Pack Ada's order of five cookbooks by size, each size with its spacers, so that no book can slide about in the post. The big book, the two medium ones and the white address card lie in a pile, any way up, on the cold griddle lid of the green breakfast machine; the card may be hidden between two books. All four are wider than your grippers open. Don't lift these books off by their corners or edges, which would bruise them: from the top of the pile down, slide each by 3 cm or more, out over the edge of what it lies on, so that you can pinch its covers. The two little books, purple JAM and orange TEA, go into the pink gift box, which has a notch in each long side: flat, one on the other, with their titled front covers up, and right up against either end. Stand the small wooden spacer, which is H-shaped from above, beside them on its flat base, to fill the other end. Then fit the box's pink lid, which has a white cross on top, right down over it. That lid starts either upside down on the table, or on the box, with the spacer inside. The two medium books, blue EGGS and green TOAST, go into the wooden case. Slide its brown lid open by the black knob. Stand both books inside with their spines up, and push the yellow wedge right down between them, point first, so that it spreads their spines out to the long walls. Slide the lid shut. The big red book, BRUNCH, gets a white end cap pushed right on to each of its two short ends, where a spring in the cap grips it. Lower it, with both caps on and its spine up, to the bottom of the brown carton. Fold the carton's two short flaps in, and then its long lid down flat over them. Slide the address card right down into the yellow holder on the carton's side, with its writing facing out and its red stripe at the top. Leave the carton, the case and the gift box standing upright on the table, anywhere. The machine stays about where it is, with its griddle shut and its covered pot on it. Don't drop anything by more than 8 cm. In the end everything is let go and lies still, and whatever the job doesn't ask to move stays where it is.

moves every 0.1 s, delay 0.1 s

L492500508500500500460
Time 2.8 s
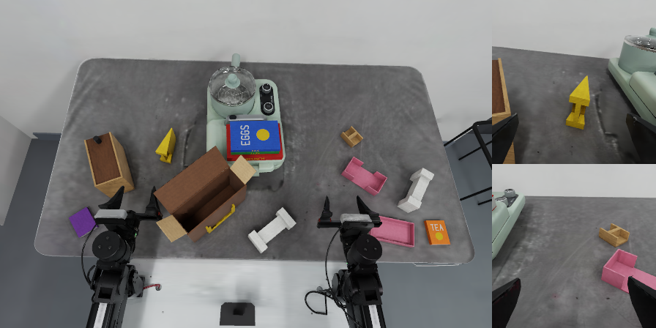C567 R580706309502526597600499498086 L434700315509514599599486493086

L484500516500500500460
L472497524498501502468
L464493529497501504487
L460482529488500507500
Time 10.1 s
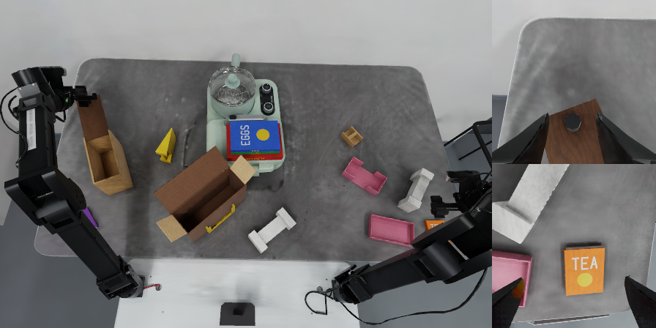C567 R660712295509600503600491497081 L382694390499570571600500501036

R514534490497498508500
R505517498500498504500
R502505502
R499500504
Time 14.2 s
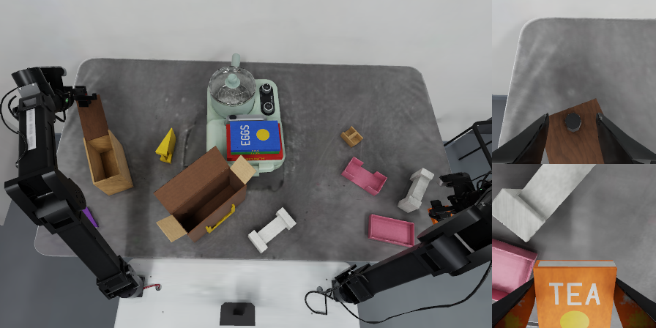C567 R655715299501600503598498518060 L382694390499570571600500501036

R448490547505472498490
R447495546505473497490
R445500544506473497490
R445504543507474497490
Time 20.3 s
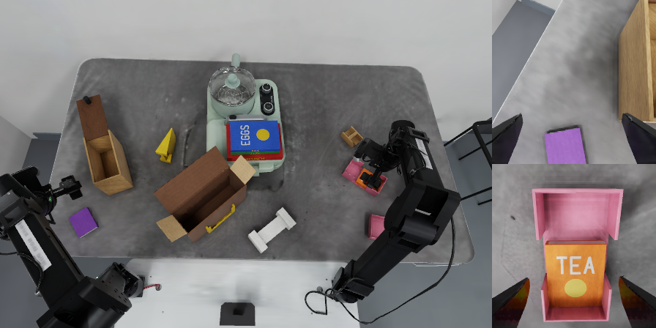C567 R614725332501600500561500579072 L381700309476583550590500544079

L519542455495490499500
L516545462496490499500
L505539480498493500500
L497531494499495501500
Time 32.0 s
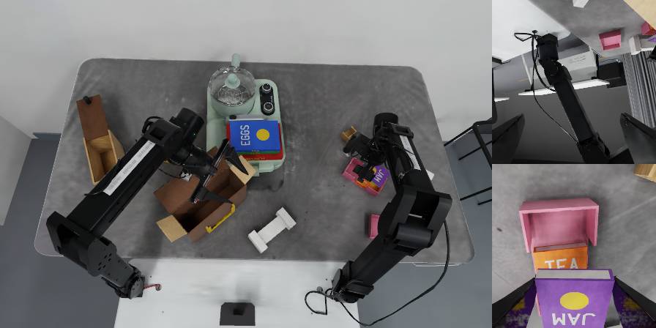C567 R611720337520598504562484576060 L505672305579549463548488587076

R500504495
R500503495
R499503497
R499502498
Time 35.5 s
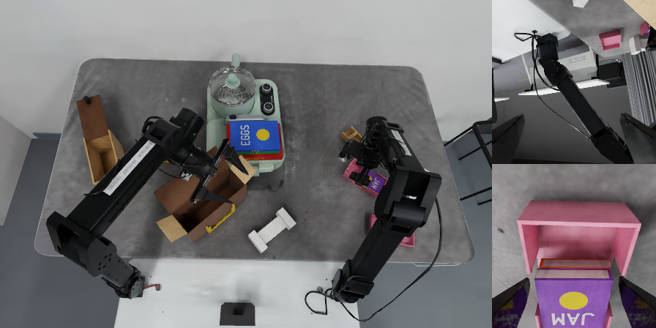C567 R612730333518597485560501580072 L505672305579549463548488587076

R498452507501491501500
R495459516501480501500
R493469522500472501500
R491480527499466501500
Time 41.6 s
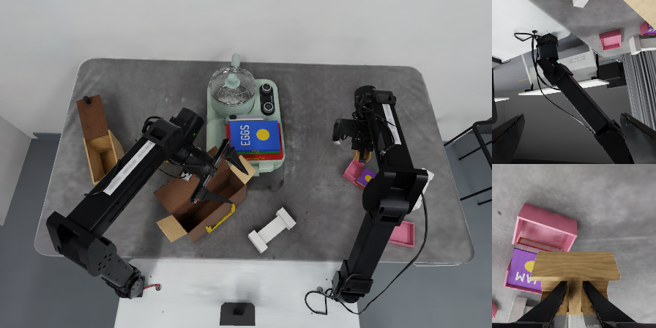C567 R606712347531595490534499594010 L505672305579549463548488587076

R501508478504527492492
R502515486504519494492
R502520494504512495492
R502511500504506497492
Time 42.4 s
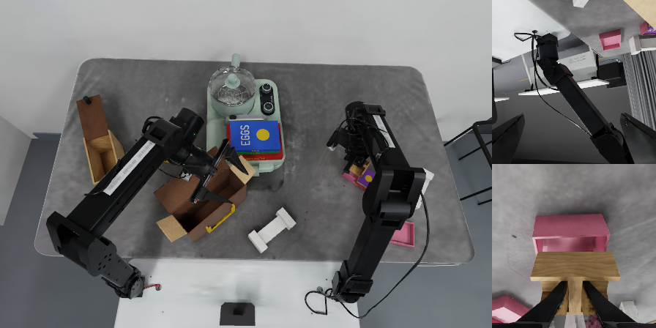C567 R605720339534592482561492579010 L505672305579549463548488587076

R502496500
R501497500
R501498500
hold
hold
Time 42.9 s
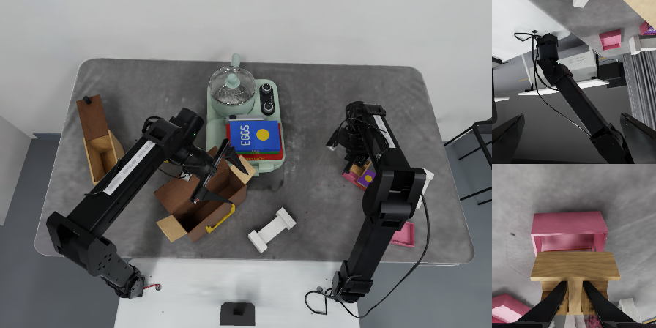C567 R605720339535592483561491578010 L505672305579549463548488587076

R500505500
R499511500
R499513500501500500492
R499512501
R499507501
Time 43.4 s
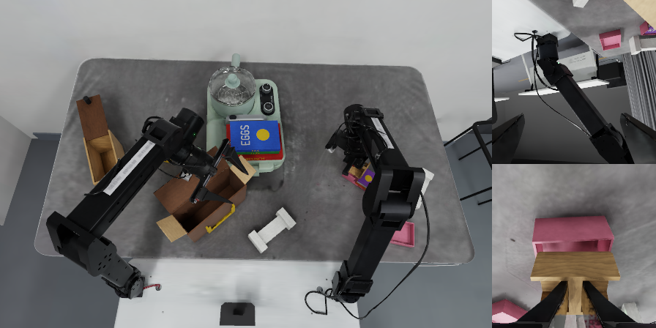C567 R605722338535592483561491578010 L505672305579549463548488587076

R497503501
R496502500
R496502500
R498503499500500503492
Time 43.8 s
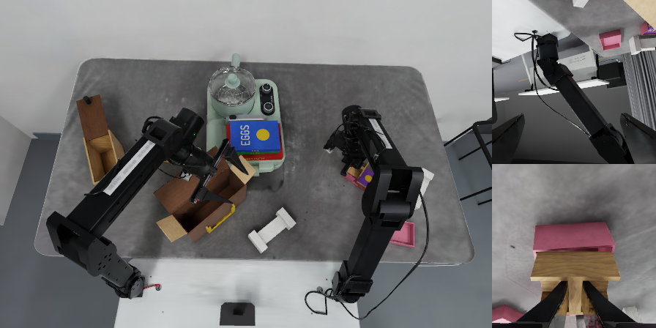C567 R604724339536592484561490578010 L505672305579549463548488587076

R499504499500500505492
R499504500500500507492
R498503500500500508492
R498503500500500508492
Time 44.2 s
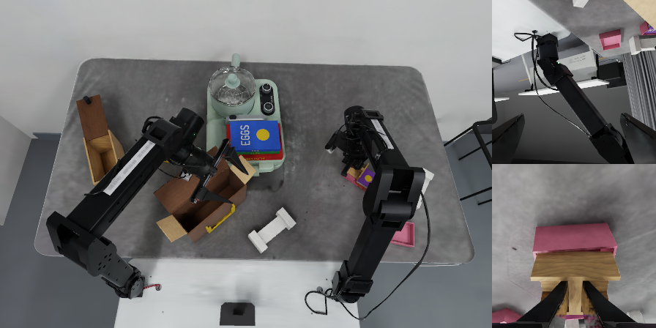C567 R605725338532594484563492577010 L505672305579549463548488587076

R497503501500500508492
R497503501500499509492
R497503501500499509492
R497510501500499506492
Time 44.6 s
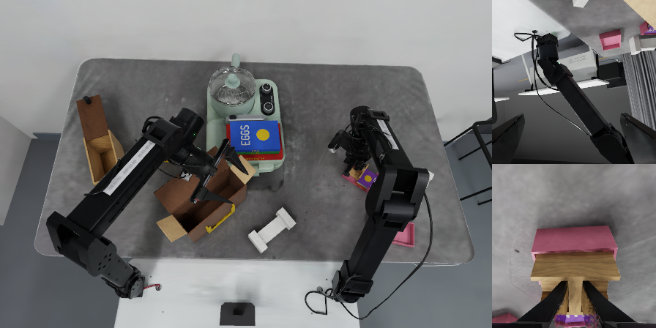C567 R605726338524596484564497577010 L505672305579549463548488587076

R498517502500499504492
R498520501
R498520501
R498512501
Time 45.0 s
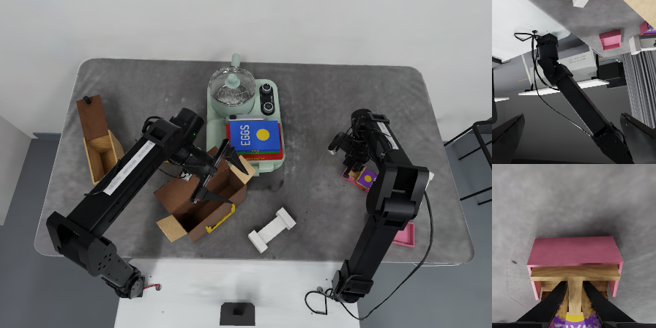C567 R605730338521597485563498577010 L505672305579549463548488587076

R499506501
R499504500
R498503500
R498503500
R498503500
R499503500
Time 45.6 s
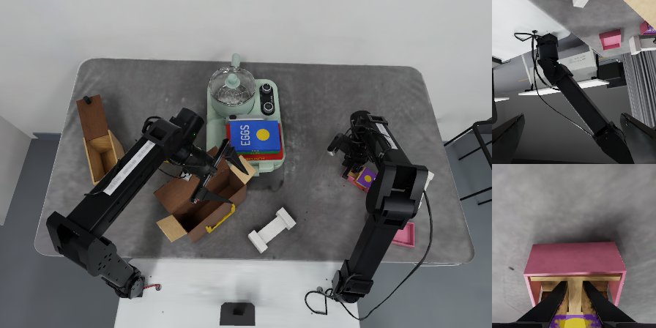C567 R604732338521597485563499577010 L505672305579549463548488587076

R499502500
hold
hold
R499501500500500500514
R499500500500500500514
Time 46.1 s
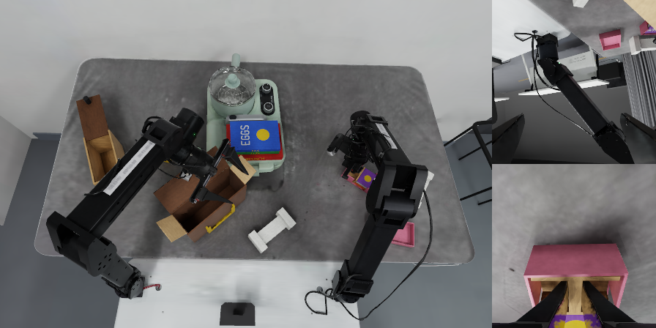C567 R604732338520597485563499578011 L505672305579549463548488587076

R497489502500500500510
R496476503
R497460499
R499450494499499498500
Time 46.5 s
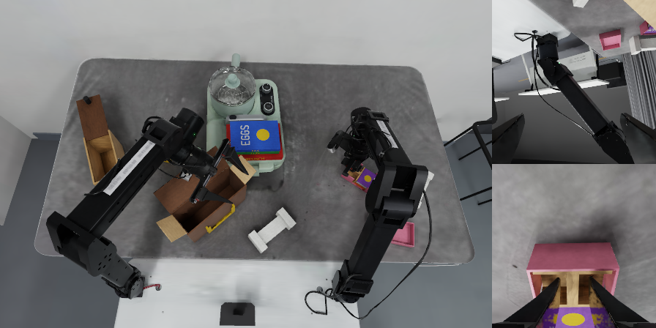C567 R603728340519597485562500578022 L505672305579549463548488587076

R508449474499493495500
R516454455498487492500
R524469440496483489500
R527482436496481487500
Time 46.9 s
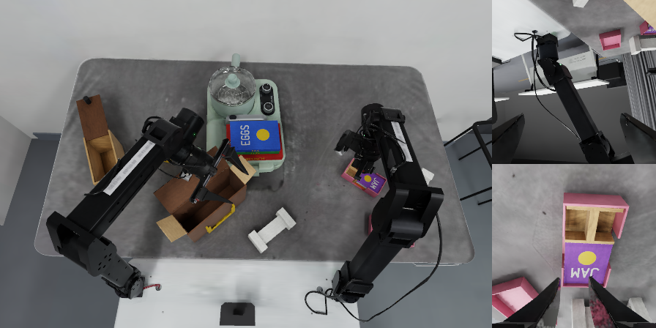C567 R605711329525596486555498584022 L505672305579549463548488587076

R526498435495481487500
R526507438496481487500
R525519445495484488500
R525525452496486489500
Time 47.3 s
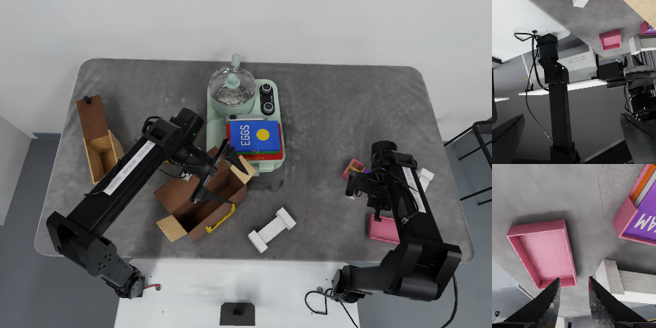C567 R613712301539591486535499594022 L505672305579549463548488587076

R522527470498490492500
R521523485499493494500
R514512497501496495500
R507501500501498496500
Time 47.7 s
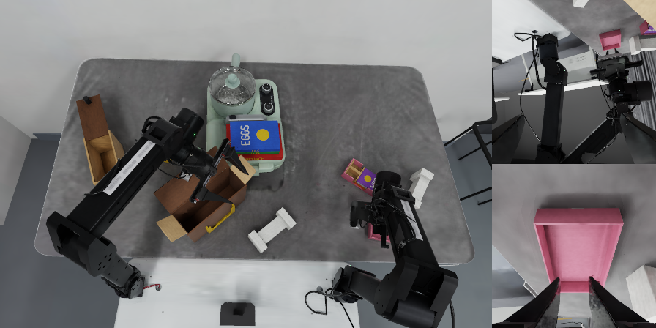C567 R618723289546588487524502597022 L505672305579549463548488587076

R504496501
R503496500
R503496500
R503496500
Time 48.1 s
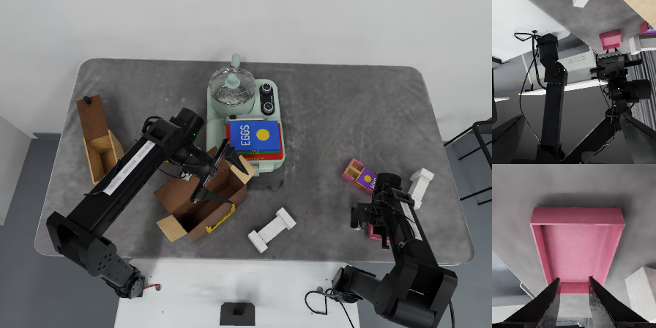C567 R619723289547588488523501597022 L505672305579549463548488587076

R502497500
R501498500
hold
hold
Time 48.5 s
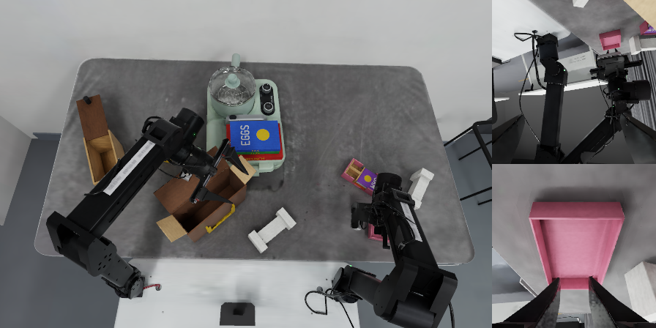C567 R620722289549587488523501597022 L505672305579549463548488587076

hold
R502503500500500500540
R505507500500500500540
R506509499500500500540
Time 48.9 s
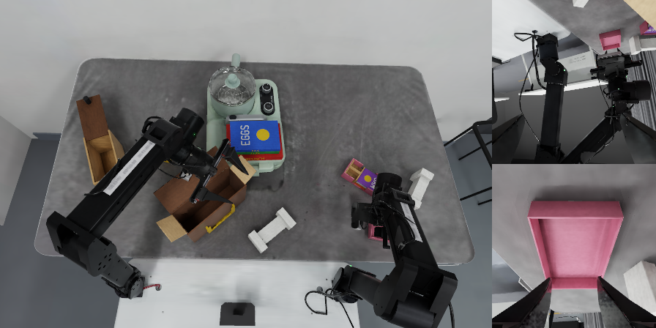C567 R620723289549586488523500597046 L505672305579549463548488587076

R506510499500500500531
R508514499500500501519
R510519499500500501507
R510520500
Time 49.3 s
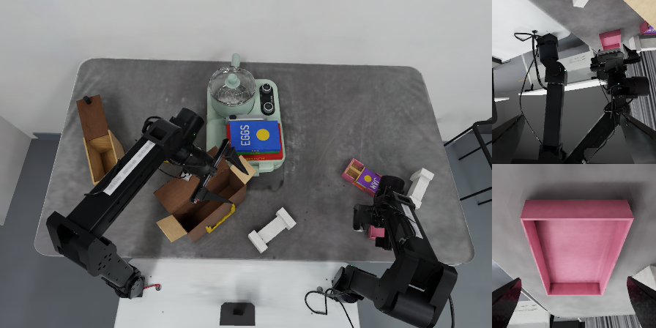C567 R623727288549586487524501597085 L505672305579549463548488587076

R510520501
R508516501
R506514500
R502508500
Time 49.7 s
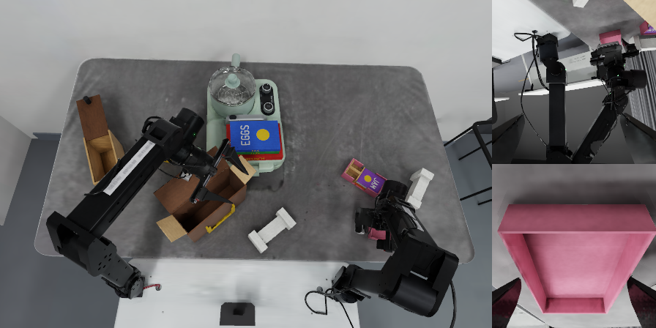C567 R627733288549586487524501597085 L505672305579548463548488587076

R500504500
R499503501
R499503500
R498502500
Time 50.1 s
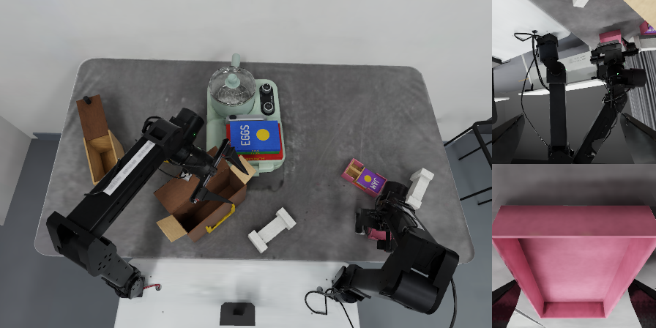C567 R628734288549586488523500597085 L505672305579548463548488587076

R498502500
R499502499
hold
hold
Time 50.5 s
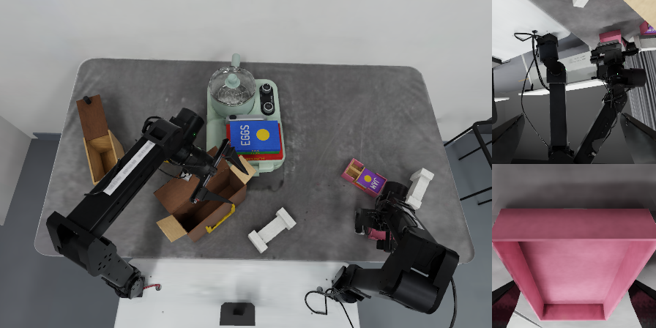C567 R627735288548587488523500597085 L505672305579548463548488587076

hold
hold
R500500500500500500460 L512496504502502499510
R500500500500500500460 L523491508503504499510
R500500500500500500460 L542489512506507497506
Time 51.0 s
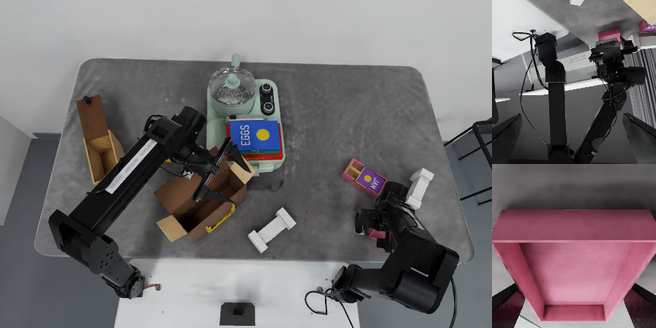C567 R627735288548587488523500597075 L508671306579548462550486586083

R500500500500500500460 L553488516507508496500
R500487500500500500460 L563494518509509493500
R500475500 L566499519510508491500
R495464505504501502490 L564509519509505488500
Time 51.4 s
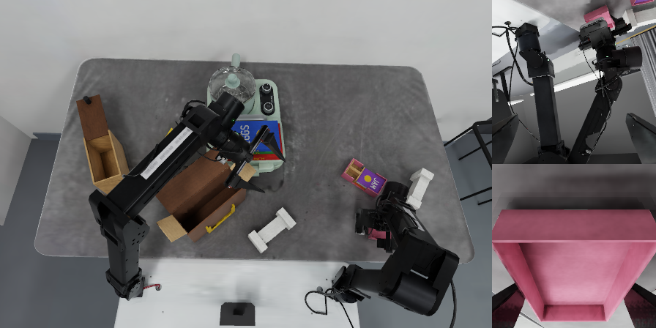C567 R627733288548587488523500597076 L529667311578546458557474578086

R488462509509501504490 L560516519508502486500
R475471518517502510490 L546519512506500487500
R466481525522503515490 L534519504504500488500
R459487531526503520490 L519510501502500492500
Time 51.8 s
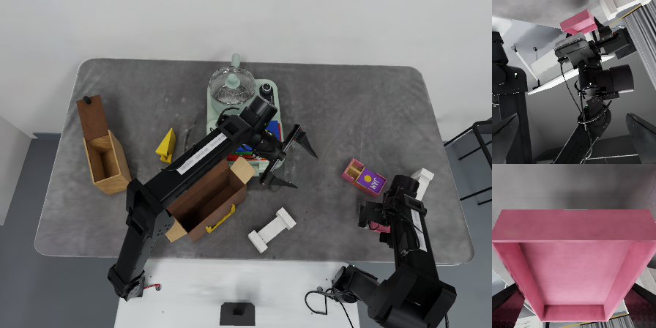C567 R622721293541591502524487596076 L549675315583537458555460574086

R456487534527503522490 L508499502502500495500
R453484534527502524490 L503496501
R451483532526501525490 L501498500
R449478529524499526490 L501498501
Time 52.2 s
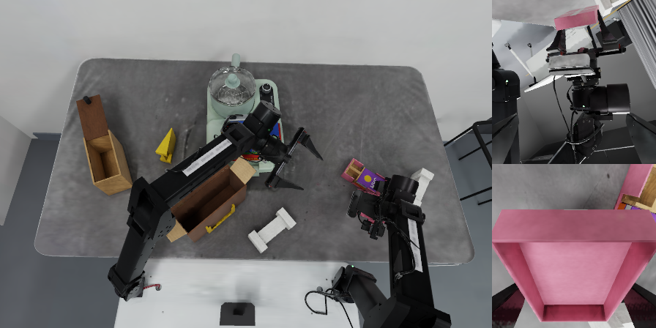C567 R606716305517593532533464587076 L552676315585534459553457573086

R447474527523498528490
R445469521521496530490
R443466516520494531490
R445462509517492529490
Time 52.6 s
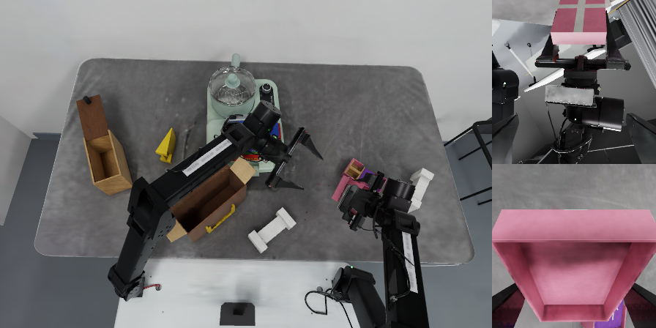C567 R586708314486581557545454576076 L552676315585533459553456573086

R448460503514491528490
R460466499510492523490
R469472497507493518490
R483483498505496510490
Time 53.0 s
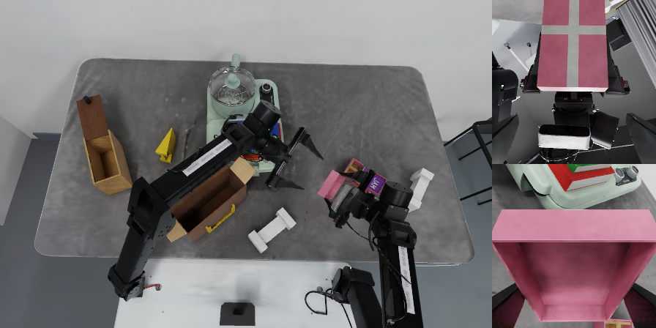C567 R570696315458562566551456574076 L552676315585533459552456573086

R492490500503498505490
R497494502
R498494502
R498494502
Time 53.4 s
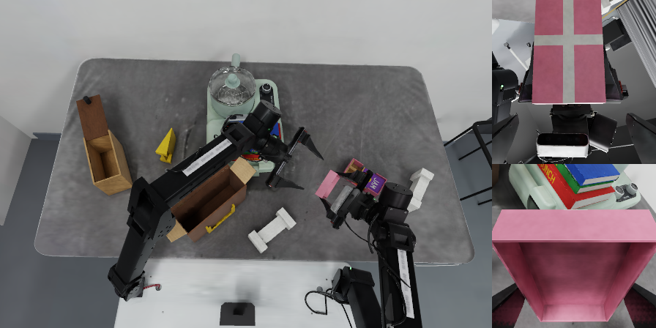C567 R567694314453558566552458574076 L552676315585533459552456573086

R498494502
R499494502
R499496501
R499497501
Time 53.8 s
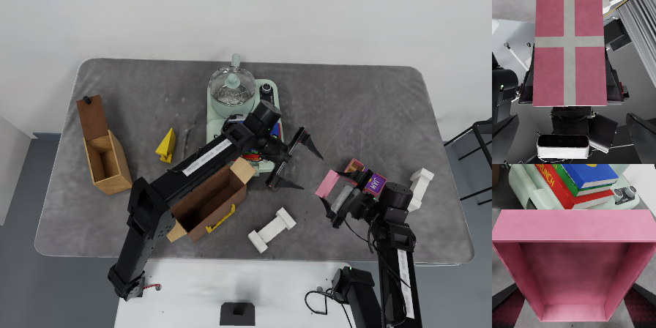C567 R566694315452557567552458574076 L552676315585533459552456573086

R500498501
hold
hold
hold
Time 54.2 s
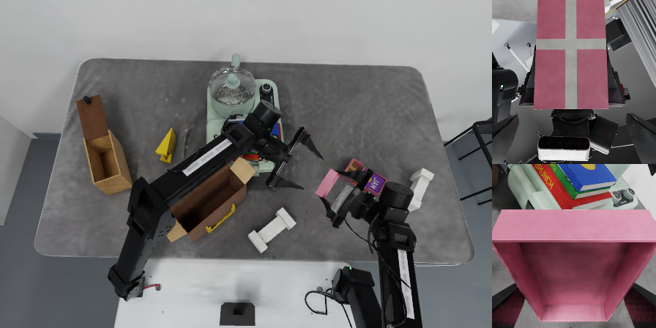C567 R566693315452556567552457574076 L552676315585533459552456573086

hold
L508504496
L517508492
L523512489
L524514489
L519510493
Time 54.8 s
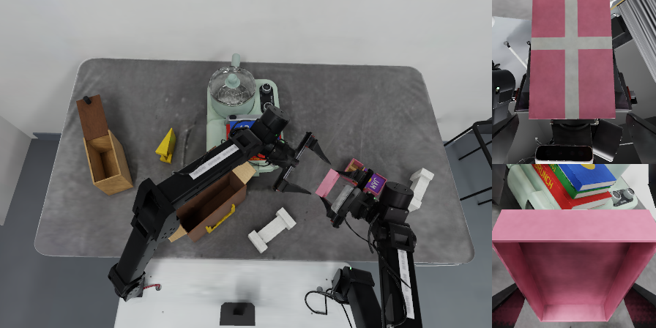C567 R566693315452556567553457574076 L558678312585532458553456572086

L514508496
L508505499
L504503501
L502502501
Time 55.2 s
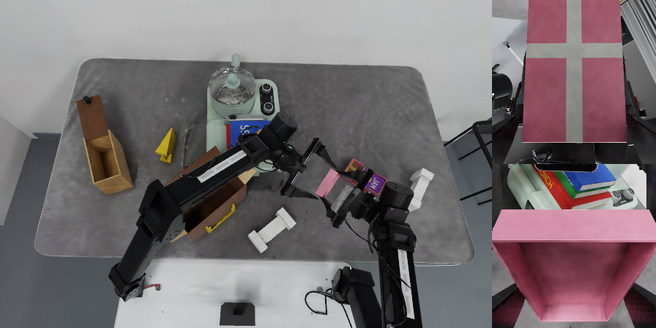C567 R566693315452556567552457574076 L562680310585532458553456573086

L502502501
L502502501
L501503501
L501502500
hold
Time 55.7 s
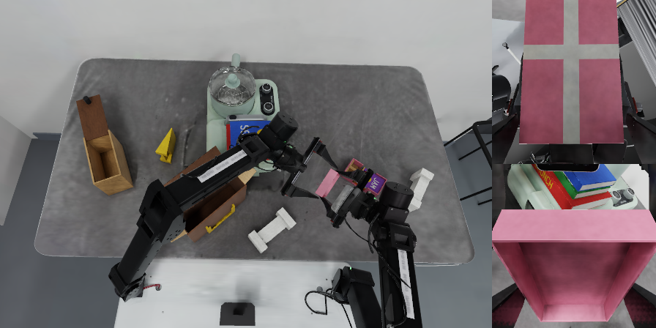C567 R566693315452556567552457574076 L563680310585533459552456573086

hold
hold
hold
L500501500500500500460
L500501500500500500460
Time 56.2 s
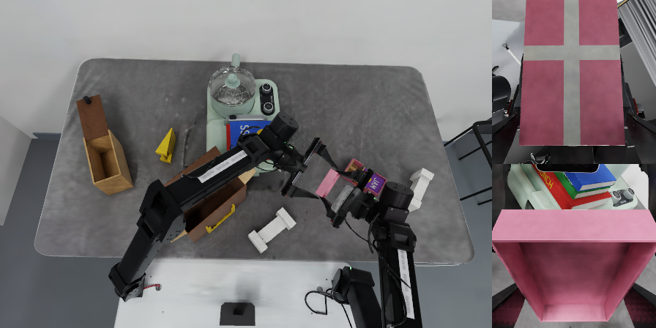C567 R566693315452556567552457573076 L563680310585533459552456573080

L500500500500500500460
L500500500500500500460
L500501500500500500460
hold
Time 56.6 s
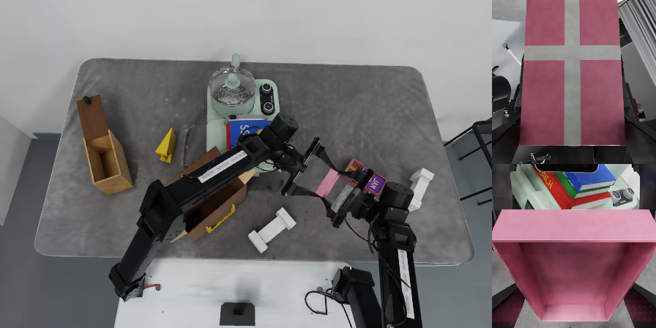C567 R566693315452556567552457573076 L563680310585533459552456573075

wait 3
R499500499500500500514
R500500499500500500512
R506493491500500500510
R513488484 L500498499
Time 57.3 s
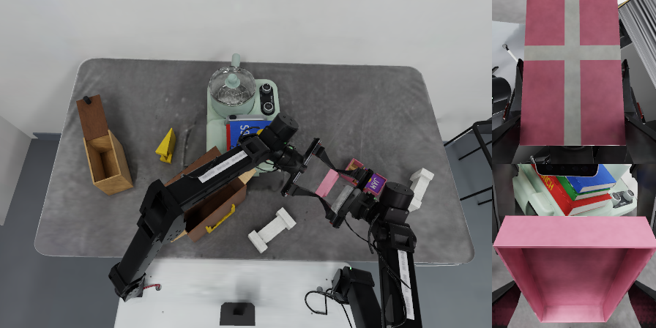C567 R567692314452556568552457573085 L563681310585533459552456573075

R520480472 L500498499
R525477463 L500498499
R520479465499498499500 L501501499505499500490
R514484470499496499500 L502504499510498502490
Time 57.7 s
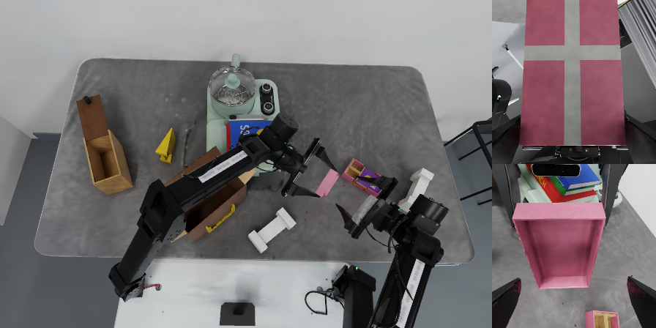C567 R576682305455555570554455571085 L563681310585534460552456573075

R519481482498499498500 L503508500519496504490
R524477491498501497500 L503509500526495505490
R525476500491505500500 L502512502531496507490
R524479505482509505500 L501513504534496508490
